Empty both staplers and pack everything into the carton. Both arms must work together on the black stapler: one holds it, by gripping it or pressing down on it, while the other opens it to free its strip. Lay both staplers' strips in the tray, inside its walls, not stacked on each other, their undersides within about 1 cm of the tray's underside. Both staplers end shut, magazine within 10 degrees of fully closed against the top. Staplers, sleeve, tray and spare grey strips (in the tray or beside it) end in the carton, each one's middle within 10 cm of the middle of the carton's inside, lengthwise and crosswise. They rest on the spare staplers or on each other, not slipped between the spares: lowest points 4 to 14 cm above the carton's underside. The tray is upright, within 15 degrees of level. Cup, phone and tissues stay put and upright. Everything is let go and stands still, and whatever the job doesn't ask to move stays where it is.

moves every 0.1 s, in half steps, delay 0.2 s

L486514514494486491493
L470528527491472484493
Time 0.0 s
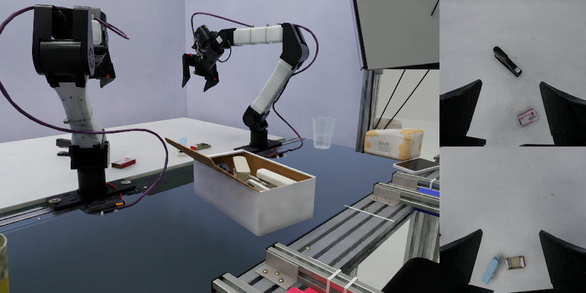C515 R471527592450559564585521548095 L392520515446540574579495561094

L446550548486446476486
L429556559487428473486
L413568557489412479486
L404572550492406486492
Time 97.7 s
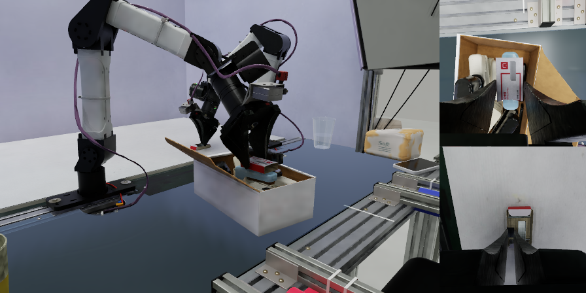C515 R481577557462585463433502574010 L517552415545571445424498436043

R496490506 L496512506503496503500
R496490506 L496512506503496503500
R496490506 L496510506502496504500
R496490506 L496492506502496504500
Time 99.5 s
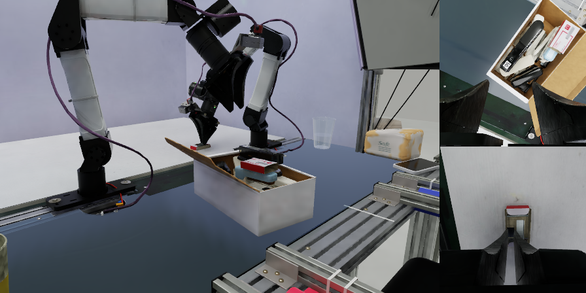C515 R481577558462586465433501574010 L507528454565573479471499404070

L359508637498404512500
L354510629497402510500
L350512619497402510500
L345512608497404508500
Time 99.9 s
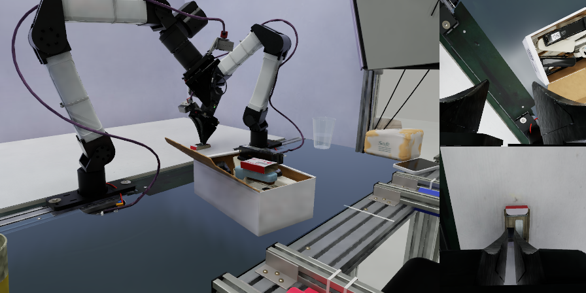C515 R480576558462585465433500574010 L490528475565576507513498401070

L343512603497404508500
L338512594496404506500
L335512587496406506500
L326510575495406504500
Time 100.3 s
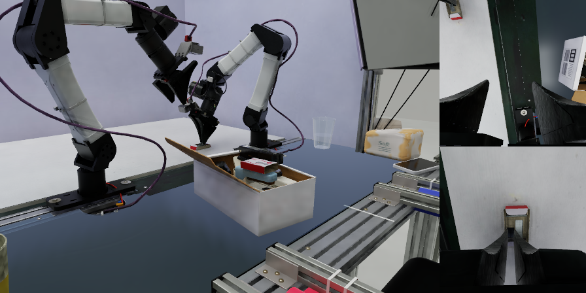C515 R480576558461585465433500574010 L468529495552577536558499419070

L321508569497406503500
L313508555497408503500
L308510544497408503500
L301510527497408503500
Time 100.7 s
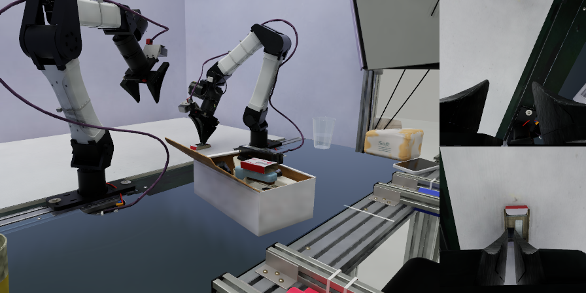C515 R480576558461585465433500574010 L443530508529578555590498456070

L298506513499408503500
L297502490502408504500
L295498473502408504500
L305496456504414505500
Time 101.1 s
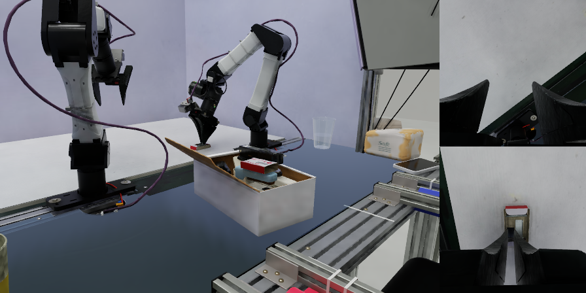C515 R480576558461585465433500574010 L409533513497581559600498507070

L314498446504418505500
L350508460505436507500
L379518478505450507500
L419528503503470507500
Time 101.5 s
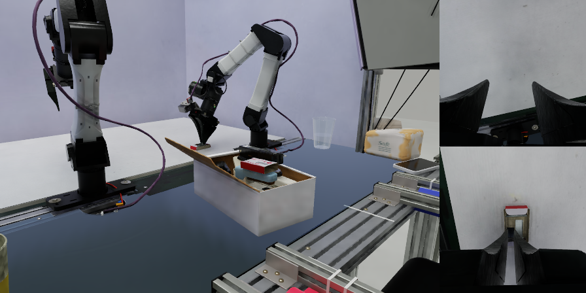C515 R480576558461585465433500574010 L380536506473582551587498550070

L441538515502482506500
L460536514502488504500
L466526512502490506500
L472512505502490506500
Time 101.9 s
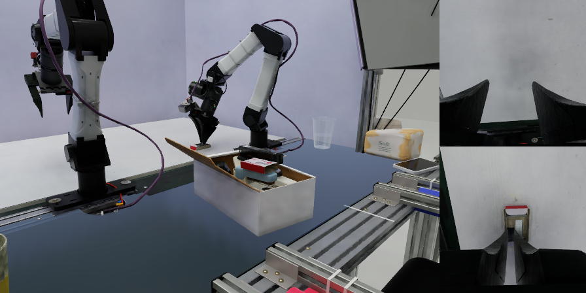C515 R480576558461585465433500574010 L370541506466581548580498560070

L476504499502490506500
L481500495502490504500
L484500492500490504500
L485502489499490503500
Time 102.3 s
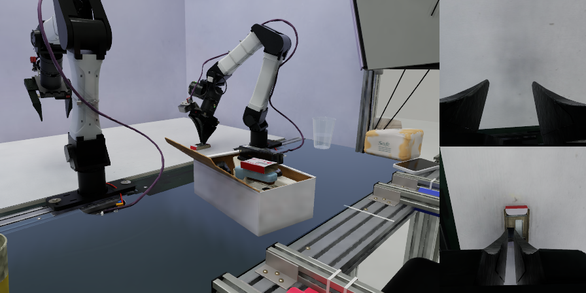C515 R480576558461585465433500574010 L368543508465580548580498560070

L485504489499490503500
L485504489499492503500
L485504489499492503500
L485502489499492503500
L485502489499492503500
L485502489499492503500
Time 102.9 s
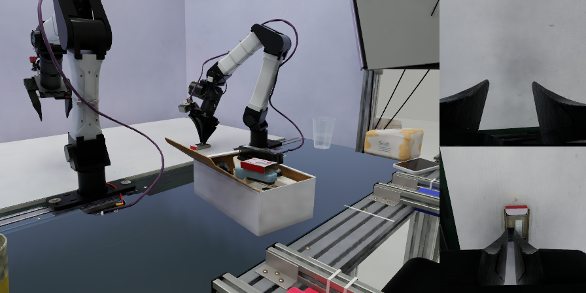C515 R480576558461585465433500574010 L368543508465580549579498561070

L485502489497492503500
L487502488497492503500
L488502492499492503500
L491502493499494503500
L491502493499494503500
L491502493498494501500
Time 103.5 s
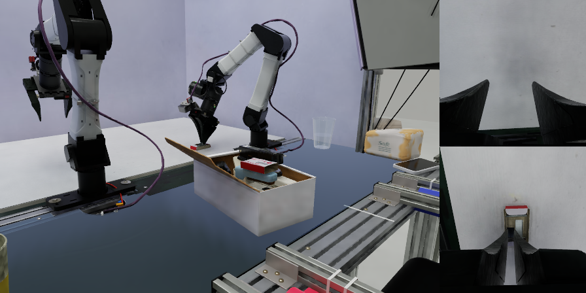C515 R480576558461585465433500574010 L367543508464580548579498561070

L491502493498494501500
L491500493498494501500
L491500493499494503500
L491500493499494503500
L491500493499494503500
L491500493499494503500
L491500493499494503500
L491500493499494503500
L493500492498494501500
L495500493
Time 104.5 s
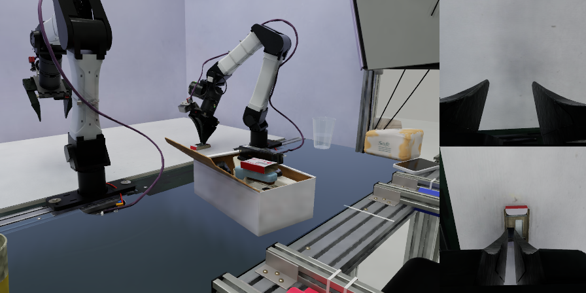C515 R480576558461585465433500574010 L367543508464580548579499562070

L498500496
hold
hold
R500500500500500500514
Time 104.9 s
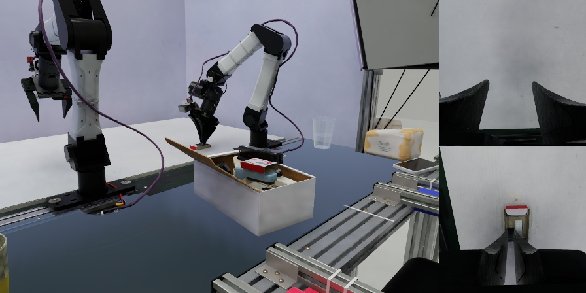C515 R480576558461585465433500574010 L366543507462580547577499563070

R500500500500500500509
R500500500500500500507
hold
hold
hold
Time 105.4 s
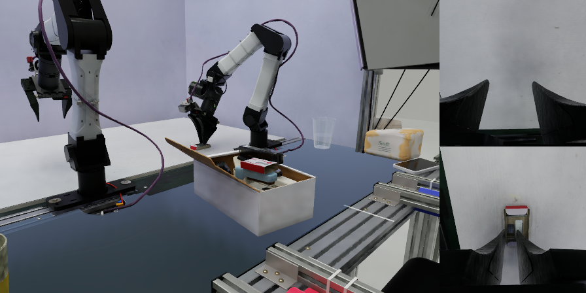C515 R480576558461585465433500574019 L366543507462580547577499564070

hold
R500494500
R500486500
R497484503499500503527
R495486509497498503527
R499494507494498502519
R498498512494498502528
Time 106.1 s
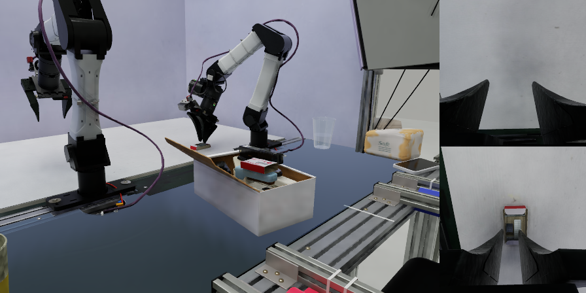C515 R480574558461585465433499574035 L366543507462580547577499564070

R496504512493498503527
R499508509494496502519
R500506504
R501506502
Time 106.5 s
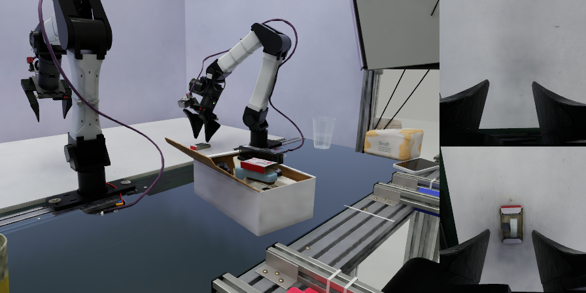C515 R479573560458583463434500575071 L366544507462580546577499564070

R500506500
R501506502
R501506502
R501506502
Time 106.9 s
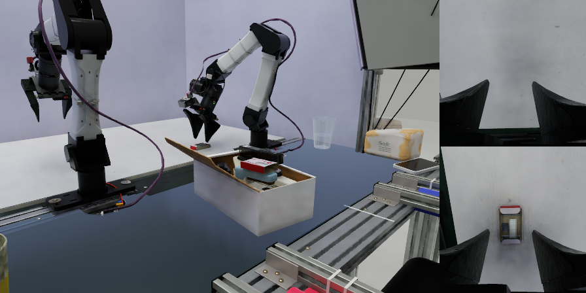C515 R478573560458582462433500574071 L366544507462580546577499564070

R501506502
R501506502
R501506502
R501506502
R501502502
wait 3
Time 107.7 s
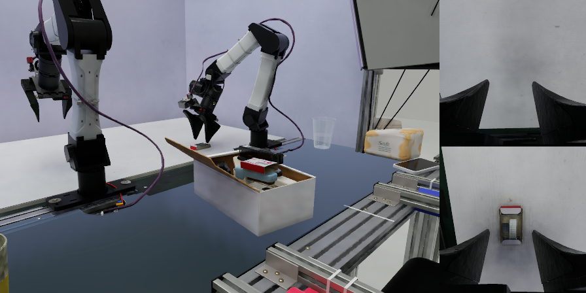C515 R479574560459583461432501574071 L366544507462580546577499564070

R499508503
R499516503
R499522503
R499528503
R500524500
R506528498
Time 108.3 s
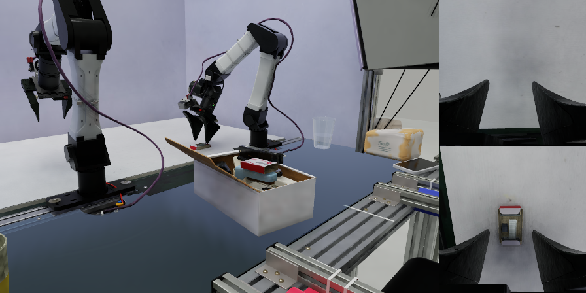C515 R478574560459583461432501573071 L366544507462580546577499564070

R510530494
R514530492
R517530493
R517530493
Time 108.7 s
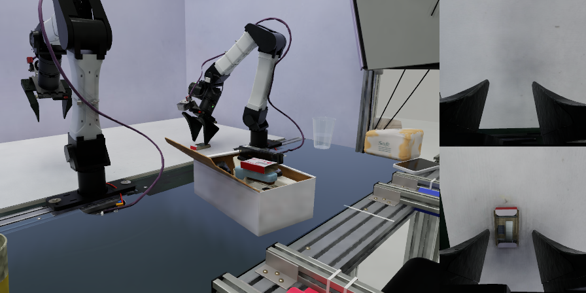C515 R477576561458582462432500573071 L366543507462580547577499564070

R517530493
R514526492
R510520494
R510516494
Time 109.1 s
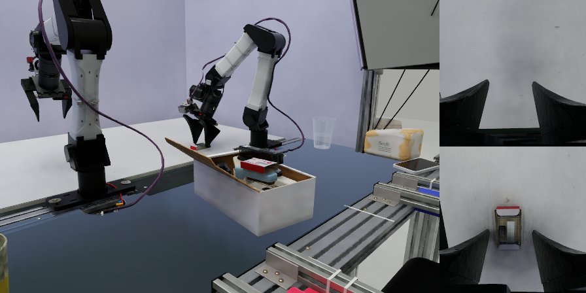C515 R478578561458582462432500574071 L366543507462580547577499564070

R512516493
R512516493
R512516493
R512516493
R512516493
R514516492
R512514493
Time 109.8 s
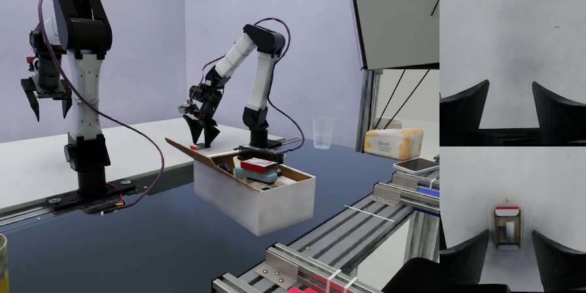C515 R478579561458582462432500574071 L366543507462580547577499564070

R507508495
R504504498
R504504498
R504504498
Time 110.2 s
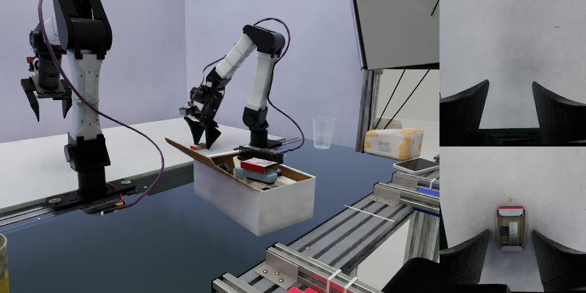C515 R479580560459582461432501573071 L366543507462580547577499564070

R504504498
R504504498
R504504498
R504504498
R504504498
R503504497
R501502497
R503504497
R503504497499498498493
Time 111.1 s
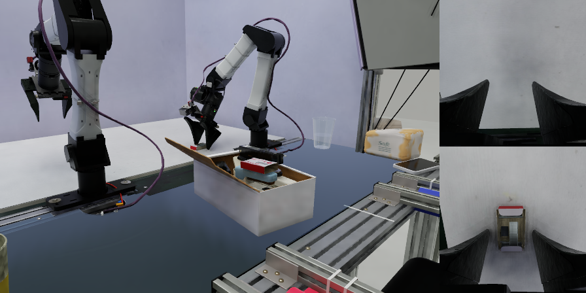C515 R479580560459582461432501574071 L366543507462580547577499564070

R504502498499498498493
R504502498499498498486
R505502496499500498486
R505502496499500498486
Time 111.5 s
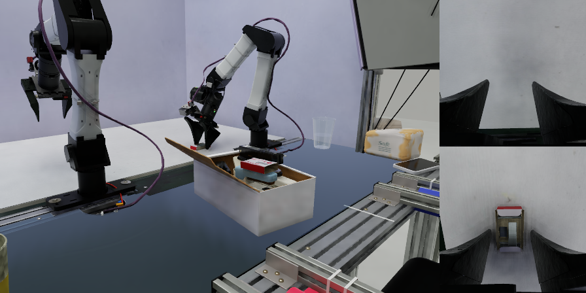C515 R479580561458582461432499573064 L366543507462580547577499564070

R505502496498500496486
R507502495498500496486
R507502495498500496486
R507502495498500496486
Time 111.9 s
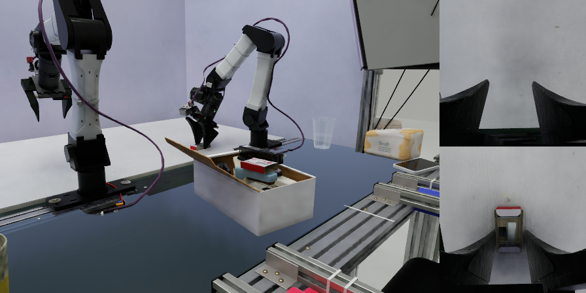C515 R479580561458582462431499573047 L366543507462580547577499564070

R507502495498500496486
R507502495498500496486
R507502495498502496493
R507502495498502496493
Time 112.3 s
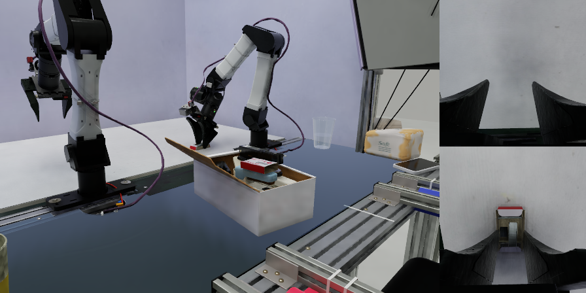C515 R479580561458582462431499573039 L366543507462580547577499564070

R502474499498500496493
R498444501
R496400495
R487358495503498501490
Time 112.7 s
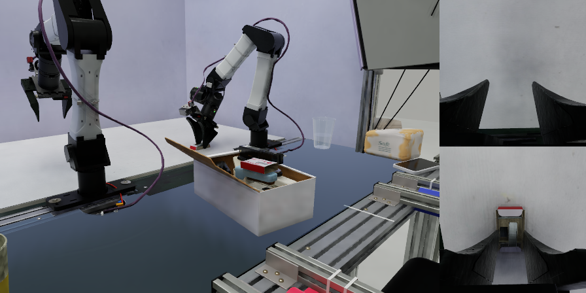C515 R479580561458582462431499573039 L366543507462580547577499564070

R485352463503488503490
R491366430498480496490
R497394382496470491490
R496410363497468488490
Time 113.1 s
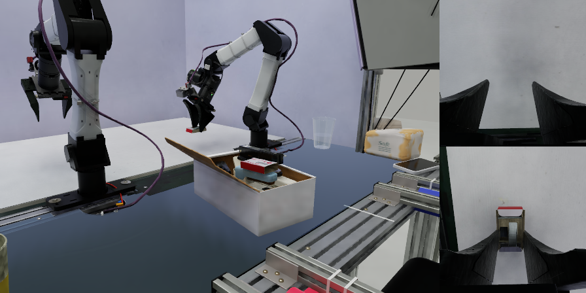C515 R475562560457581461429495570039 L366543507462580547577499564070

R502414352501466491490
R508410354502468495490
R519408361506470498490
R526408362506470500490
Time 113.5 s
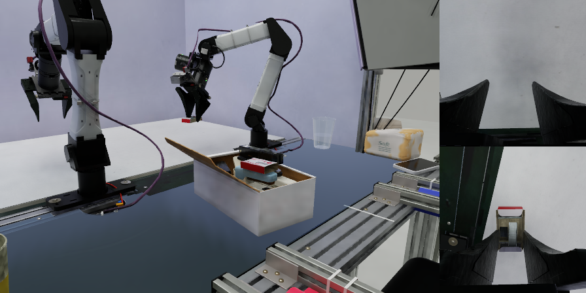C515 R473549537471581449413500550039 L366543507462580547577499564070

R534412367506466500490
R538418370506462500490
R540426376506458500490
R543430377506452500490
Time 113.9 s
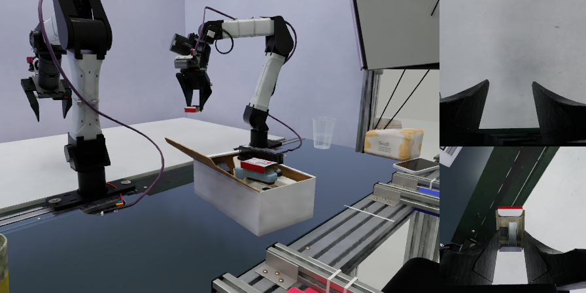C515 R478536512486581443403500525039 L366543507462580547577499564070

R545438378505446502490
R547444377505440502490
R552458377504432505490
R555466376502424506490
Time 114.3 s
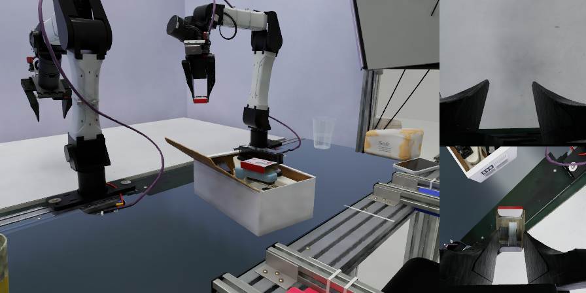C515 R485527490505582443400502495039 L366543507462580547577499564070

R566480376500418504490
R579486375497414503490
R591502383497416503490
R598512391496418502490
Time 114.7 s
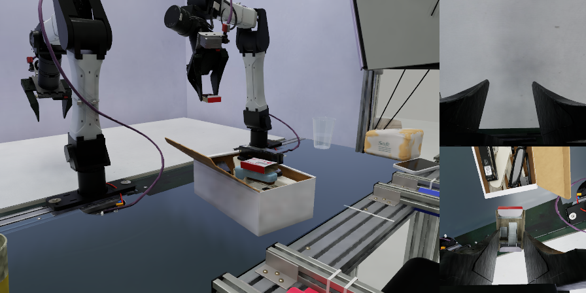C515 R492525468525583450409502458039 L366543507462580547577499564070

R580538411496434502490
R558560425498450501490
R525576449498470501490
R502578458494484502490
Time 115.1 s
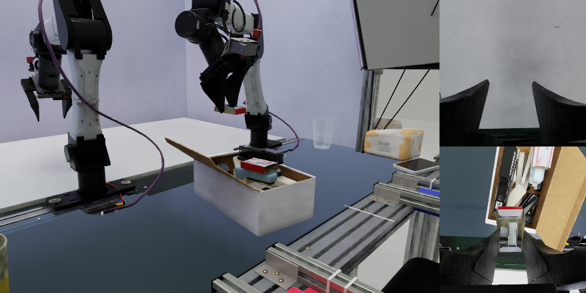C515 R505531449543583464432503427039 L366543507462580547577499564070

R492564469491492504490
R491550471489496505490
R493520473487496505490
R495502476489498505490
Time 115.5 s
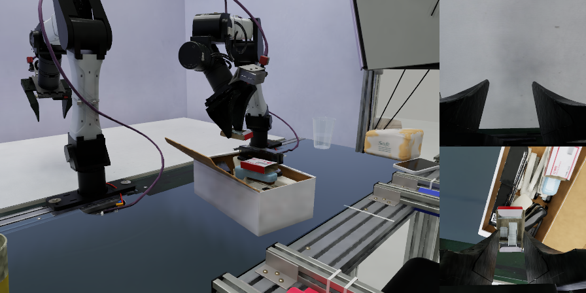C515 R507544446547583471439507421039 L366543507462580547577499564070

R497492482491498504490
R499492487493498503490
R500492489494498502490
R501492491494498502490
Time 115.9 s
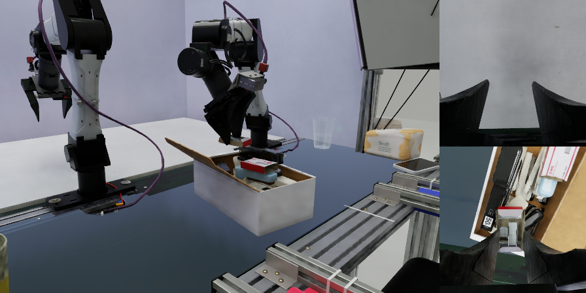C515 R506547444546583469439504420039 L366543507462580547577499564070

R501492493
R501492493
R501492493
R501492493
R501492493
R501492493
R501492493
R501492493
R501492493
R501492493
R502492495
R500492496
R498492496
R498492496
R500492496
R501492497
R500492496
R498492496
R498492496
R498492496
R500492496
R501492497
R501492497
R498492496
R498492496
R498492496
R495512489
R492530480
R489546474
R488560475
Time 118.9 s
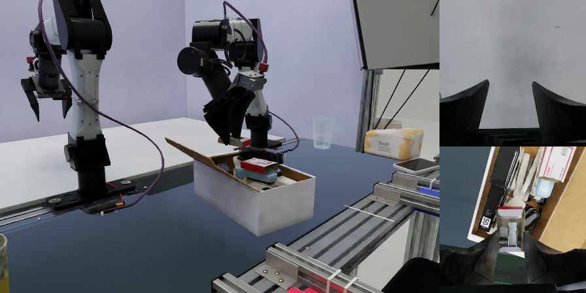C515 R506546443546583468440502420039 L366543507462580547577499564070

R490558480
R493552488
R497542493
R498538496
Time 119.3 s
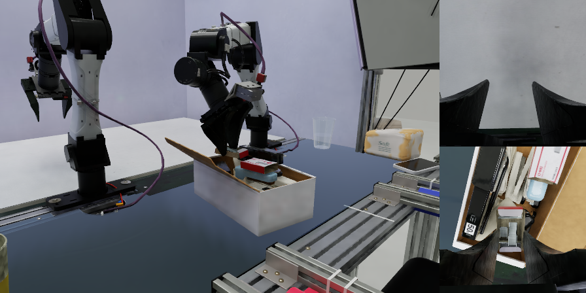C515 R504553439545583466440500420039 L366543507462580547577499564070

R499538498
R500540500
R501534502
R503528503
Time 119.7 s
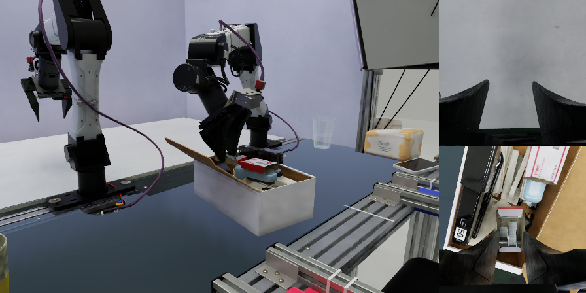C515 R503555437545583466440499420039 L366543507462580547577499564070

R504520505
R503518507
R503518507506500498516
R504518509506500498516
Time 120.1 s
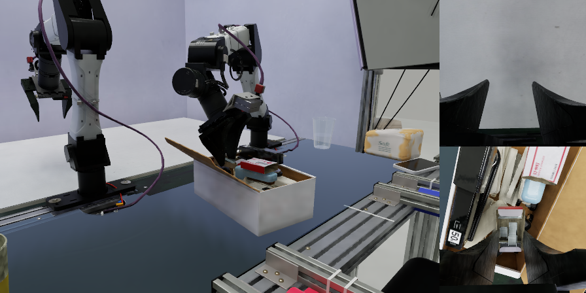C515 R503557437545582465440499420039 L366543507462580547577499564070

R504520509506500498514
R504518509506500498500
R504518509506500498500
R504518509506500498500
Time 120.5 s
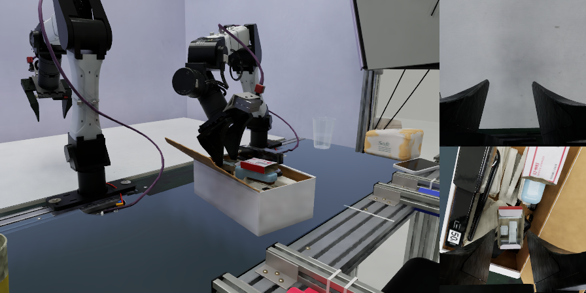C515 R503558437545582465440499420053 L366543507462580547577499564070

R506518509506500498500
R506506509506500498500
R503494507
R503468507
R502446504
R502428504
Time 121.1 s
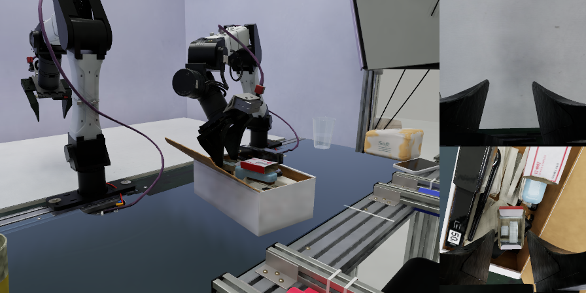C515 R503558437545583466440499420054 L366543507462580547577499564070

R504424509
R507442517509500496500
R509460522511500495500
R510482524513500495500
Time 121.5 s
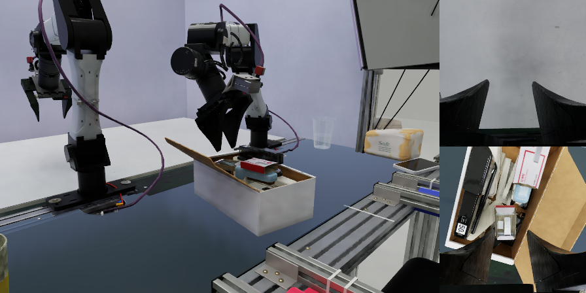C515 R502546434543582463440495420054 L366543507462580547577499564070

R509496522511500495500
R509500516509500496500
R505500511506500498500
R503500507
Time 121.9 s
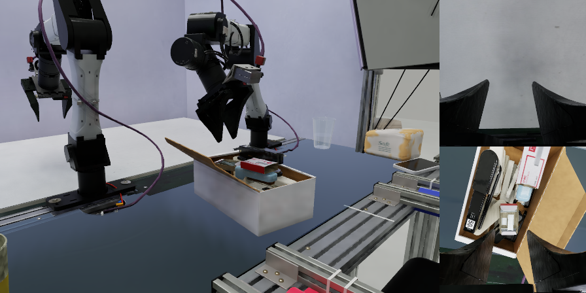C515 R503543436544582465440498420054 L366543507462580547577499564070

R502498506
R502498506
R502498506
R502498506
R502498506
R502498506
R502498506
R504498505
R502498506
R502498506
R502498506
R502498506
R502498506
R502498506
R502498506
R502498506
R502498504
hold
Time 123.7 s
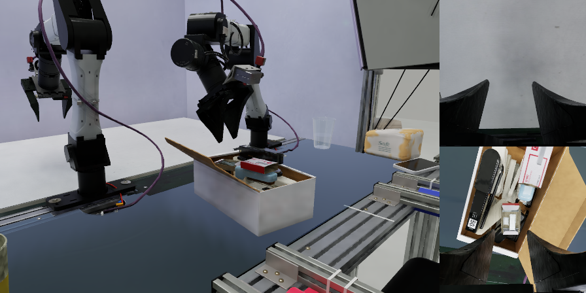C515 R503543437545583466440500420054 L366543507462580547577499564070

hold
hold
hold
hold
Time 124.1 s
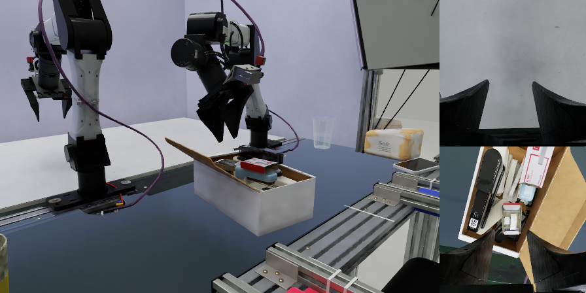C515 R503543437545583467440500420054 L366543507462580547577499564070

hold
hold
hold
hold
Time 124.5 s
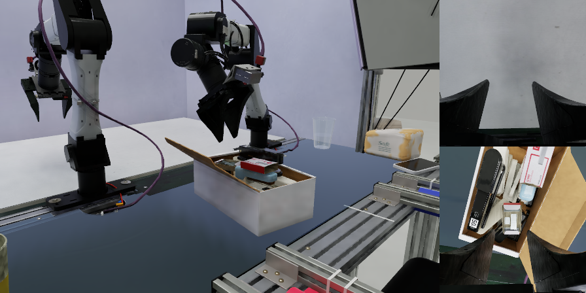C515 R503543437545583467440500420054 L366543507462580547577499564070

hold
hold
hold
hold
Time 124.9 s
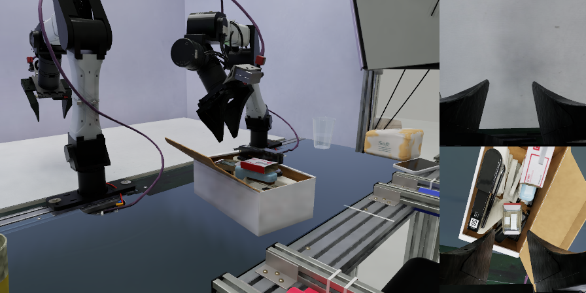C515 R503543437545583467440500420054 L366543507462580547577499564070

hold
hold
hold
hold
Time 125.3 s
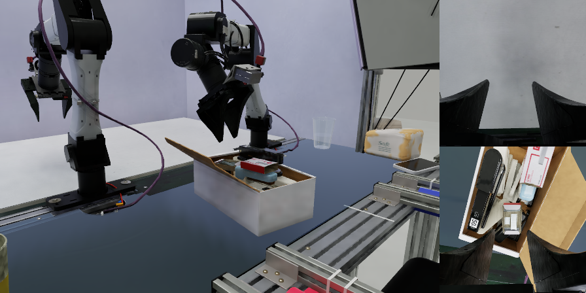C515 R503543437545583467440500420054 L366543507462580547577499564070

done
